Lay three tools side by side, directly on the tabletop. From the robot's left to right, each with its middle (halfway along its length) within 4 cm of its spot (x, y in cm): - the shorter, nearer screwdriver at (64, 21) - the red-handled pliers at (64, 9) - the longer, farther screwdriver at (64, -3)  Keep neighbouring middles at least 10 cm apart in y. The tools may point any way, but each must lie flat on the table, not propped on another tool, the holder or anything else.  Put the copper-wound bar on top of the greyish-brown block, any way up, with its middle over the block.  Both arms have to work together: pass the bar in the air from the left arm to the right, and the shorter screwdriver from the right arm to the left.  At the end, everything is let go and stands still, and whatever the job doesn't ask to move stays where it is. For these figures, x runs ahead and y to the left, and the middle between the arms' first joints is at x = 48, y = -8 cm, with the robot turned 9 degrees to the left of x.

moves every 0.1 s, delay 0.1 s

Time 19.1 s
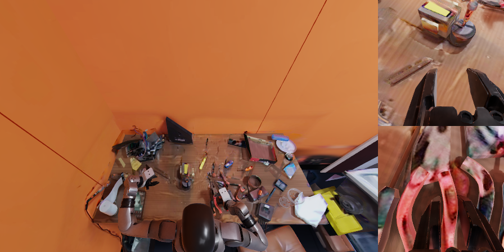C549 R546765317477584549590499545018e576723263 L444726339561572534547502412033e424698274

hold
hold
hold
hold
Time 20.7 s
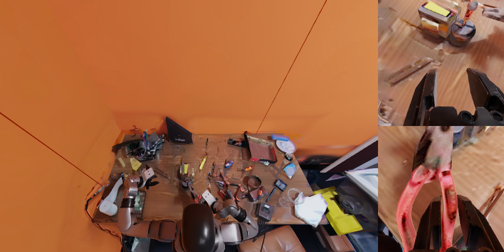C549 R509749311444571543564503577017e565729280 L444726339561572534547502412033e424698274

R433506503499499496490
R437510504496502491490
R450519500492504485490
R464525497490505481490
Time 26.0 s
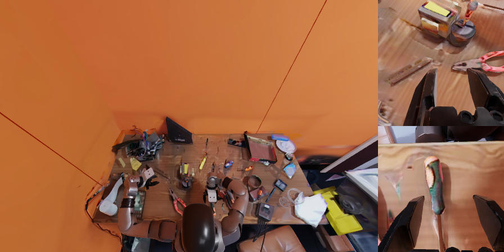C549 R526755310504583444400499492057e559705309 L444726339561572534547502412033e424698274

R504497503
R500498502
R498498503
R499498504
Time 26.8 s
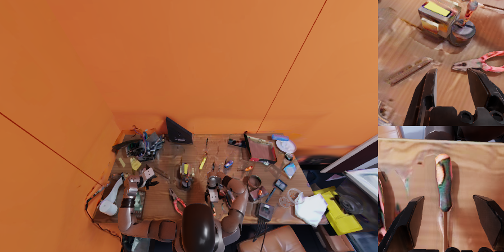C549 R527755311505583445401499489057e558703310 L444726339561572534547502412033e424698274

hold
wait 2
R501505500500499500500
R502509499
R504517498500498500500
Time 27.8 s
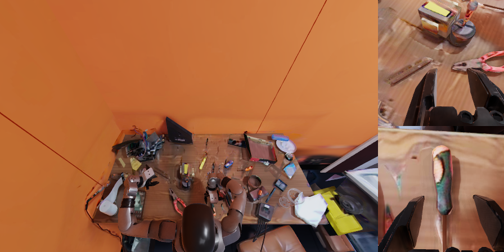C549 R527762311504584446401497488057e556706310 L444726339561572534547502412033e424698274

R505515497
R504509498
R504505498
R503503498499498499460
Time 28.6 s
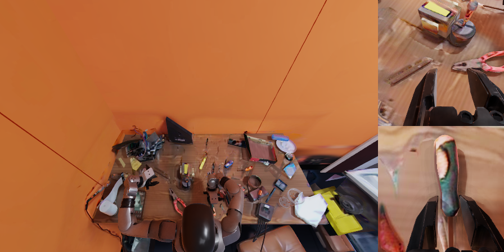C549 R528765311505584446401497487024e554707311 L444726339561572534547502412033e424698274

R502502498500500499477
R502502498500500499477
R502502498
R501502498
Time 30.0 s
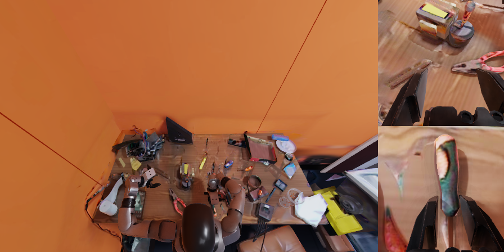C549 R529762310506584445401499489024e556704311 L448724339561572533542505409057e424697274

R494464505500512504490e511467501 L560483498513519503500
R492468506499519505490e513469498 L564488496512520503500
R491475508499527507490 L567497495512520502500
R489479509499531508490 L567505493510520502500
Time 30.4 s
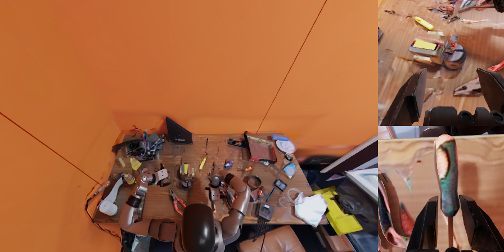C549 R529752313492584446400496508024e561695310 L471716339566568531519525405057e425698280

R488479514502533508490 L564512493510520502500
R487478516503534509490 L559515495510518503500
R487478517504534509490 L544515497508513502500
R486478518505533508490 L531512498506509502500
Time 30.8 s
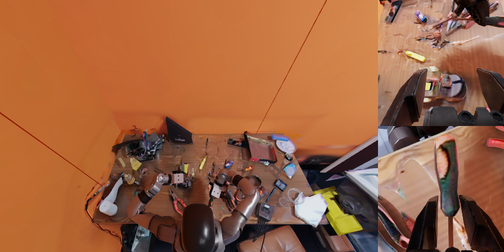C549 R528746317465583457413487547024e569689304 L494717337573564523498536407057e429703289

R486478518506533507490 L514508500503504502500
R486479519506533507490e517490478 L507503500502503501500
R487480519506533507490e515492479 L502501501
R486479521507533506490 L502499501
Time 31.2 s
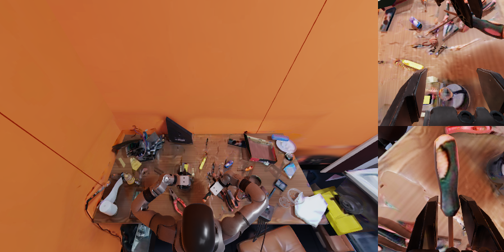C549 R526740323447583481439478577024e575685297 L497719336573565522494538408057e431705293

R487479521508533505490 L502499500
R488481521508534504490 L502499500
R490483521508534503490
R491484521508533502490
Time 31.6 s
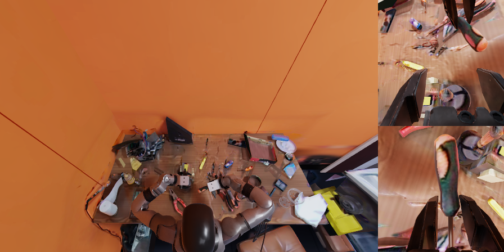C549 R523734329442580512475468592024e577681293 L498719336573565522493539408057e431705293

R489484517507528501490
R487483512505523500490
R487485506503513500490e493499511
R489487502502507500490e495500508
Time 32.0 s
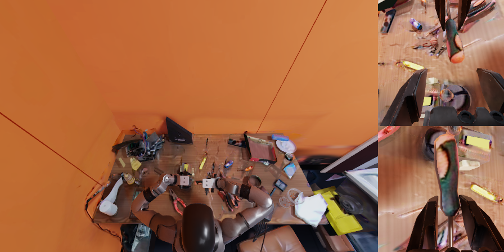C549 R519730332448579532501463593024e575679294 L498719336573565522493539408057e431705293

R493489503503503501490
R495491503503501501490
R497494503
R497494503
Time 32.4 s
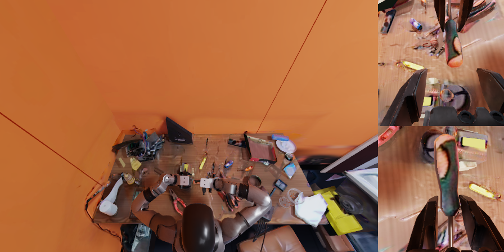C549 R518729332449580533503463593024e574679296 L498719336573565522493539408057e431705293

R497494503
R497494503
R498496503
R499497502
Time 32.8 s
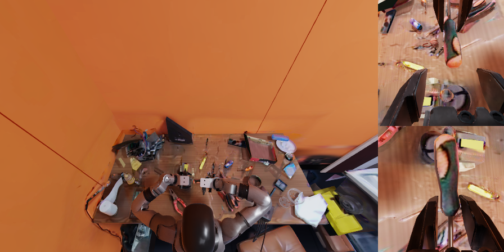C549 R518728332449579534503462592024e574679296 L498719336573565522493539408057e431705293

R499498502
R499498501
hold
hold
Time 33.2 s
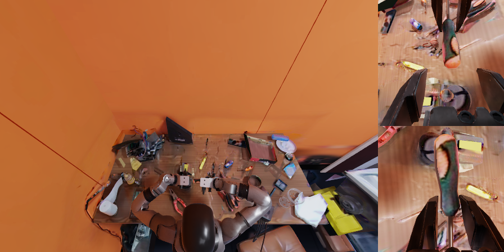C549 R517727332449578535503461592024e574679296 L498719336573565522493539408057e431705293

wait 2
L504503501
L508506503
L514511506
L517514508
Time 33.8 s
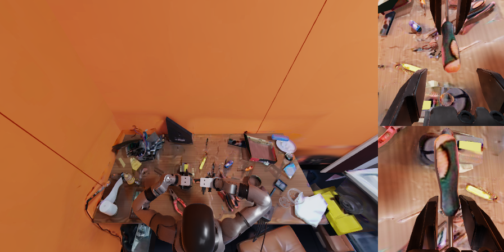C549 R517727332449578535503461592024e574679296 L501721337574564521492540409057e433707295

L517516507
L514516507
L510513505
L507510505
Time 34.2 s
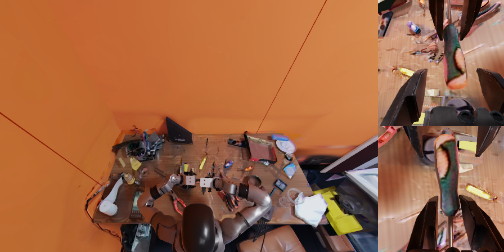C549 R517727332449578535503461592024e574679296 L507725339573564521492539408057e436709299

L503506503
L501502502
L500500501501499500460
L500499501501499500460
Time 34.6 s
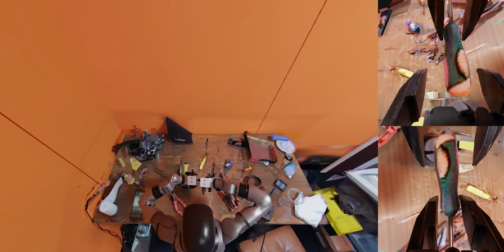C549 R517727332449578535503461592024e574679296 L507727339573565522493539408045e438710300

L500500501501500500460
R499502497 L500500501501499500474
R499502498 L500500501501499500474
R500502498 L500500501501499500474
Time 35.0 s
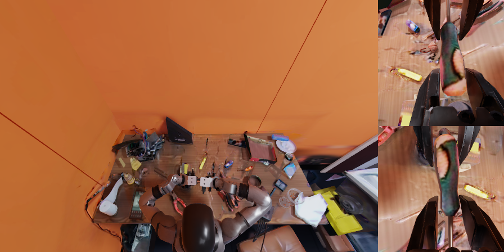C549 R517727333449578536504460592024e574679296 L507727339573565522493539408027e438710300

R500501498
R500501498
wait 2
R500501499499500500522
R500501500499500500522
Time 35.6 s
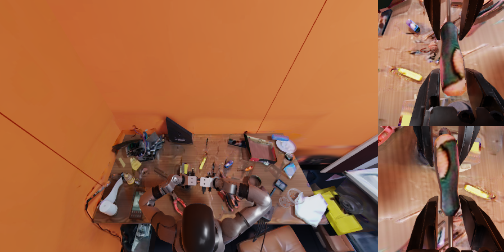C549 R517727333449578536504461592026e574679296 L508727339573565522493539408027e438710299

R500501500500500500519
R501500502
R502500503 L500500498
R501500502
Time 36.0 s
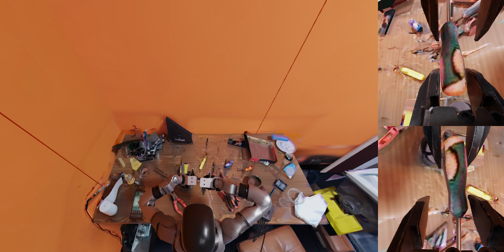C549 R517727332448578534503462592045e574679296 L507727340573565524494540409027e438710299

R501500502
R504495499
R507491496
R516486492498503500500 L493500497499496499490
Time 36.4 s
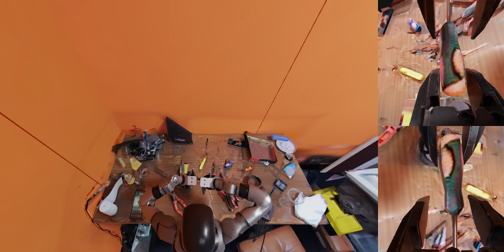C549 R519726332449579535504461592045e576678293 L507727339572565523493540409027e437710299

R523485488497506501500 L487500495498492499490
R534496488494516501492 L471499490496483499490
R540509488491523502492 L460497486495476499490
R543523490489528503495 L449496484494469499490
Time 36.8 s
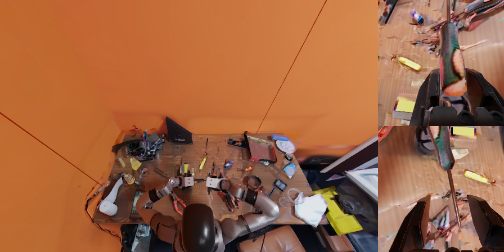C549 R530724329454580540520466592038e579677284 L497728337567566532511534407027e433710292

R545530491488531503500 L447494485494468498490
R543534491489532505500 L445494487495467497490
R542535492489532506500 L444494489496466497490
R541537494490533507500 L444496488497466497490
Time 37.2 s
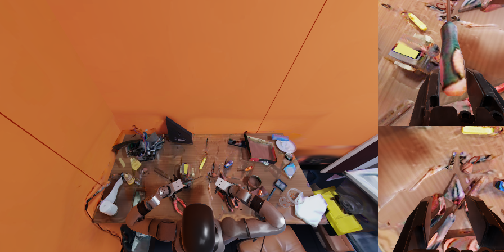C549 R546735325467584544556480580038e582678275 L476730331553569549548524415027e427711275

R539538495491533508500 L443501487497466497490
R537539495493533509500 L445511483497465496490
R536538496494532509500 L447517480497465496490e513515445
R527529498496525507500 L453525476497465496490e520512439
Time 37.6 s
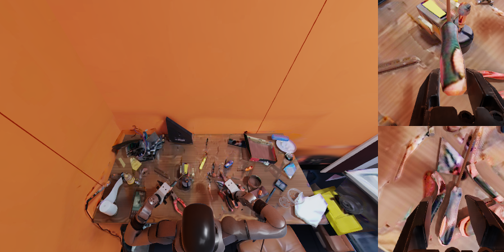C549 R559749322477586546583493555038e583680273 L455734324533570563580515441027e429717258

R520521499498518506500 L458528475498466496490
R510510499499510503500 L466531475500467495490
R505505499499505502500 L468535473500467496490
L478539475500473496490
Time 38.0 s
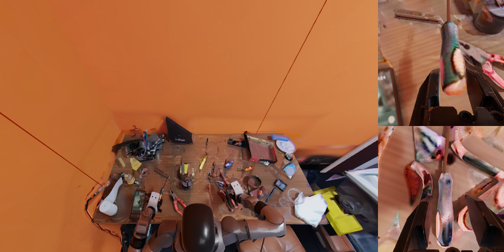C549 R564754322480586547591498541038e583682274 L440746312510571570598507480027e439720239

L483542479500477496490
R499501498 L492541486499488499490
R498501498 L499540491498495500490
R498500499 L503532495
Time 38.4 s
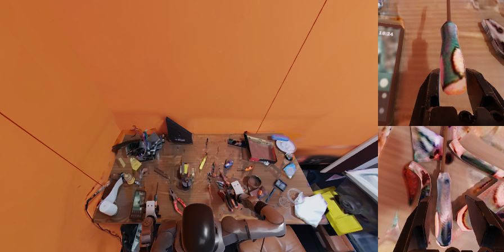C549 R564754322481586547591498541038e583682274 L433759306496570571600504502027e450722230

L505527495
L505517496
L506512496
L506507496
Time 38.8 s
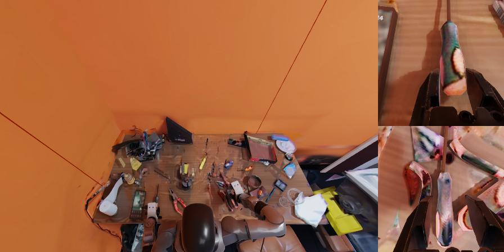C549 R564754322480586547592499540038e583682274 L433766305495571571600505503027e452724230

L506504497
L505502497
L505501497
L505502496
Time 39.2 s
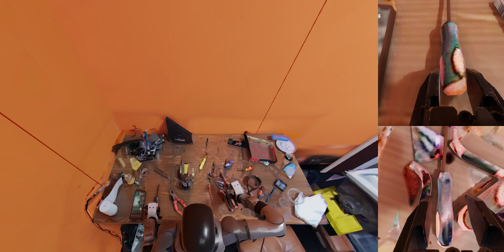C549 R564754322480586547592499540038e583682274 L433767305495571571600504502027e452724230

L505502496
L505501497
L503500498
L502500499
hold
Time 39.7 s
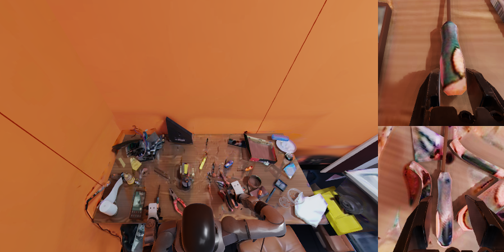C549 R564754322480586547592499540038e583682274 L434767305496571570600504501027e452723230

hold
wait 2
R500505500501501500492 L500500500500500500520
R499510500501501500492 L500500500500500500520
R499517500500502499495 L500500500500500500517
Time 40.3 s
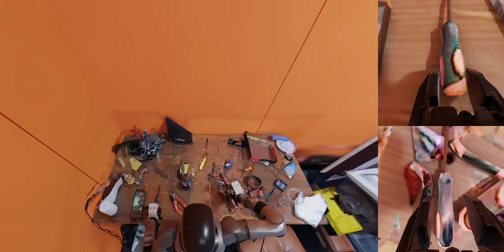C549 R563755321480586547592500540031e583683275 L435767305497571570600504501043e452723230

R500521500500503499500
R502521500 L500495499
R503519500 L500489499
R503514501 L498476500
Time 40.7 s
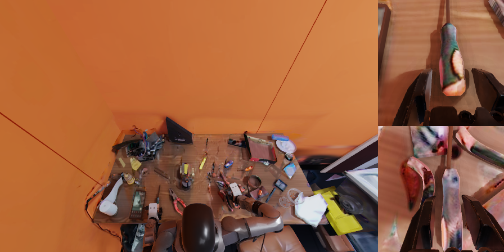C549 R562762321481586547593500538031e583686279 L435765305497571570600504501045e451723230

R503511500 L497465502501500499500
R502506499 L488459510503502499500
R502504499 L480458517504504499500e469490514
R501502499500499499470 L470463527506506499500e462490522
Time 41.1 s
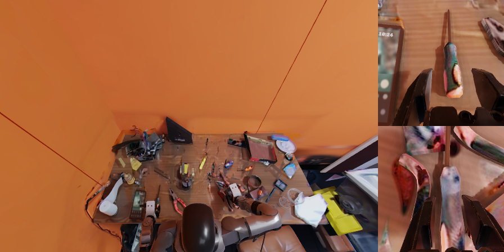C549 R563764322481586548593499537031e583688280 L431753308498569572600505498045e446721232

R501502498500499499470 L464468531507505498500
R501502498500499500476 L467478526506503498500
R501502498500500500476 L473485520505501498500
R501502498499500500476 L484492510503500499500
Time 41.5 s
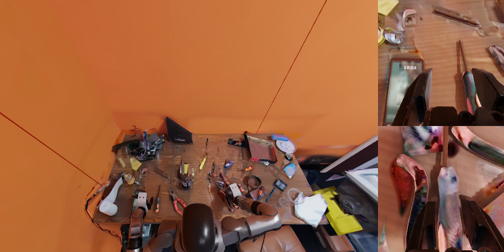C549 R563765322482585549593499537025e583688280 L422745317505565576600503491045e437718239

R499502497 L490495506
R500502497 L494496502
R500501498 L495496502
R500501498 L496496502
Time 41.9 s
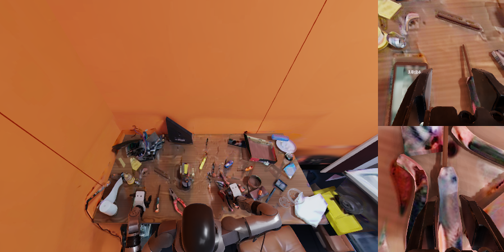C549 R563765322482585549593499537025e583688280 L421744319505564577600503491045e435718240

R500501498 L496496502
R500501498 L496497502
R500501498 L497498501
R500501498
hold
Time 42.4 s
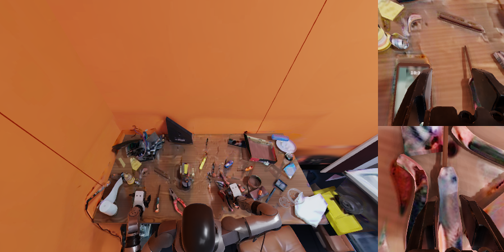C549 R563765322482585549593499537025e583688280 L420744319504563577600503492045e435718241

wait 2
R501495499
R501489499
R498477498500498500490
R493466500502495501490
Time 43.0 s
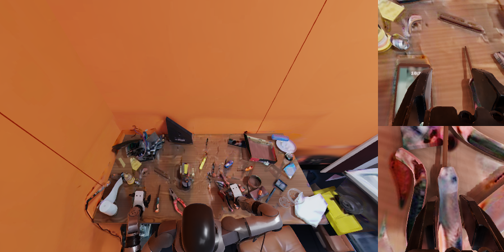C549 R564762320483587546593499538025e583686278 L420744319504563577600503492045e435718240

R483466493503487501490
R475472484502479501490
R463479477502470500490
R457481474502467500490
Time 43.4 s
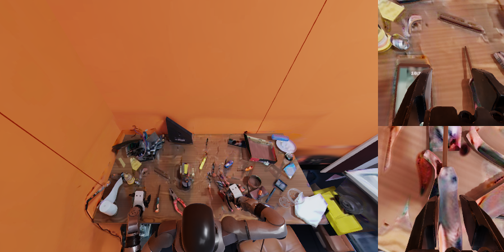C549 R558753315474587541584499555025e583681272 L420744319504563577600503492045e435718240

R448485472502468500490
R446488473502471500490
R446492478502477501490
R450494483502483500490
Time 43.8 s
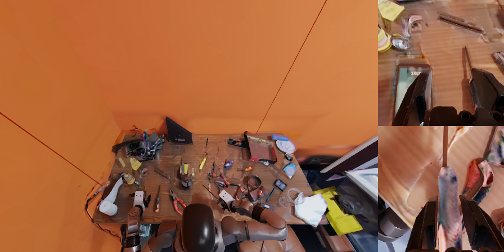C549 R541750306461587529559499581025e582681275 L420744319504563577600503492045e435718241

R453497488502491501490
R455500490501495501490
R456502494501500501490e483542549
R455502495502503501490e474547548
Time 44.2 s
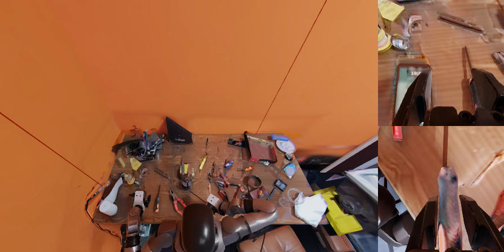C549 R525751302458588524550500587025e579690290 L420744319504563577600503492045e435718241

R463506501503505501490
R472512508504507500490
R486522508502507499490
R492526506501505500490
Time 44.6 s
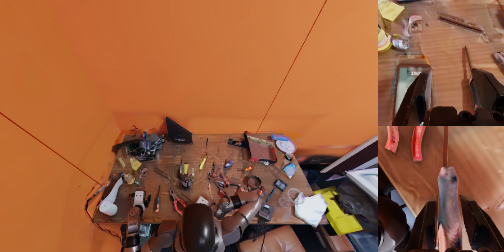C549 R513756300459588525552501585025e571704300 L420744319504563577600503492045e435718241

R499523508503503500490
R497518506503501502490
R497510505503501502490
R496505504502501503490
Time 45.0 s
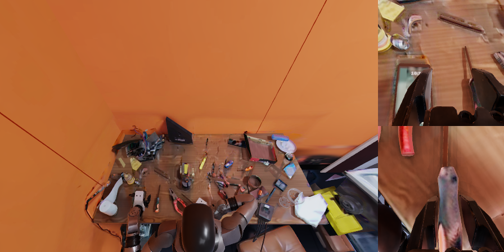C549 R514765301461588527554498584025e569710300 L420744319504563577600503492045e435718241

R495500504502501503490
R496498503
R496498503
R495498503
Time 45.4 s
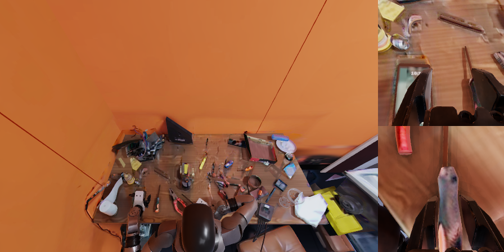C549 R514765301461588527554498584025e570711299 L420744319504563577600503492045e435718241

R496498503
R495498503
R495497502
R495498502
R495497502501500502518
R496498503501501502518
R496497503501501502515
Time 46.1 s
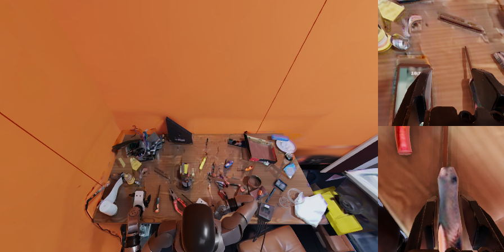C549 R514766301461588527554498584039e569711299 L420744319504563577600504492045e435718241

R496496502
R496497502
R497497501
R498498501
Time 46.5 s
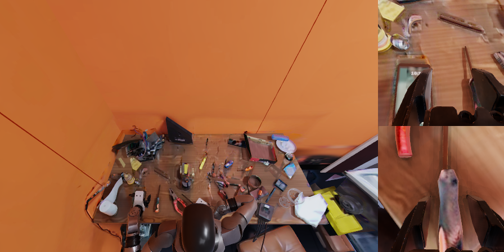C549 R513765301460587528555499584041e569711299 L420744319504563577600504492045e435718241

R499494501
R500489501
R501478500
R502470499
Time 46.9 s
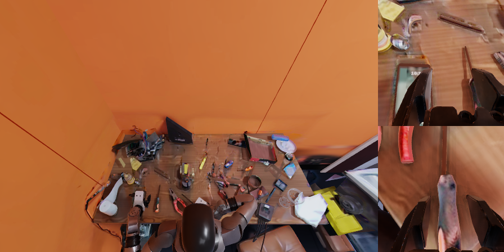C549 R513761302459586530555497583041e570708299 L420744319504563577600504492045e435718241

R510465503500501502500
R517464507501502504500
R528467515504503507500
R531469518505502510500
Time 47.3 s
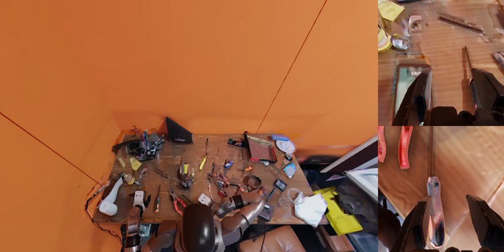C549 R519749306457584533558497581041e576696293 L420744319504563577600504492045e435718241

R536476524507502511500
R533480523508500512500
R525487520507500509500
R520491518506500506500
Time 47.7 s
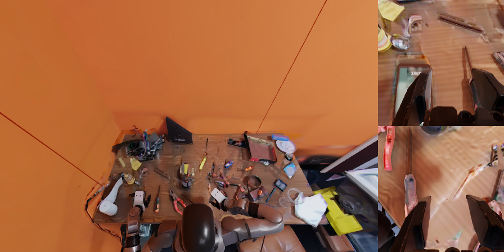C549 R533742313450576543563497578041e583683276 L420744319504563577600504492045e435718241

R509497509502499503500
R507500505
R503501502
R504502501
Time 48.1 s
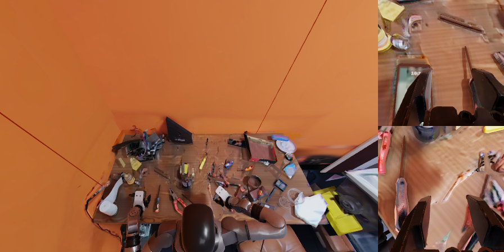C549 R534741315447573543561498579041e583681273 L420744319504563577600504492045e435718241

R504502502
R504501502
R503501501
hold
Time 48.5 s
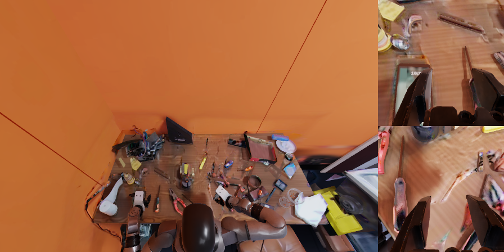C549 R535741316448573543562497579041e583681272 L420744319504563577600504492045e435718241

hold
hold
hold
hold
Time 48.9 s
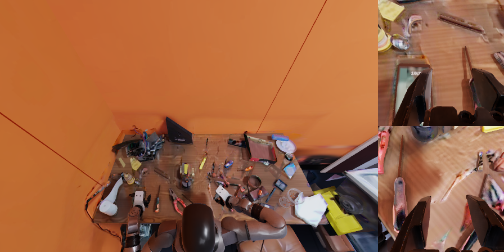C549 R535741316448573543562497579041e583681272 L420744319504563577600504492045e435718241

hold
hold
hold
hold
